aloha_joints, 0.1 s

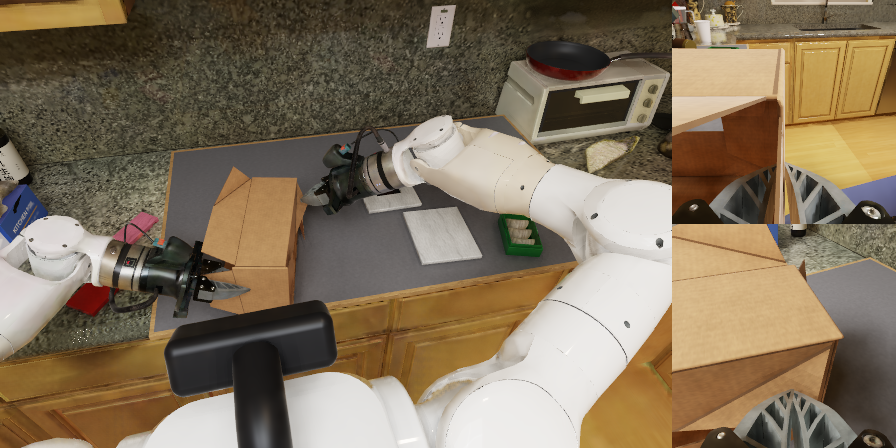R joints 30 -32 -38 -90 85 14 39, 535 -101 168, 37 76 -53, 90 -45 -1, 0. L joints 34 -29 -31 -95 -56 8 -74, 356 37 145, -19 -92 -33, -98 20 1, 3. Camera -118 -31 735, 71 -14 -69, -19 -98 0
[0.599, -0.502, -0.538, -1.667, -0.986, 0.133, -1.289, 0.03, 0.526, -0.551, -0.659, -1.569, 1.488, 0.248, 0.678, 0.00]

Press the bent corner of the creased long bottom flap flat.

[0.599, -0.502, -0.538, -1.667, -0.986, 0.133, -1.289, 0.00, 0.504, -0.592, -0.648, -1.563, 1.509, 0.245, 0.646, 0.00]
